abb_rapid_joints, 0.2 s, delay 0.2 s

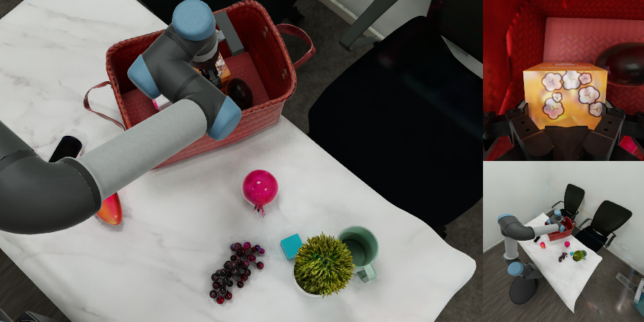R joints -185 -56 87 -128 -85 22, 717 90 91, 13 7 -99, -45 -89 -12, 74. Camera 240 -377 1399, 25 20 -95, 61 -79 0
MoveAbsJ [-185.2,-55.5,86.7,-128.3,-85.2,22.2], vmax, fine, tool0;
g_MoveTo 73.8;

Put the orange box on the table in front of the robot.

MoveAbsJ [-185.3,-56.2,87.0,-128.0,-85.2,22.1], vmax, fine, tool0;
g_MoveTo 33.8;
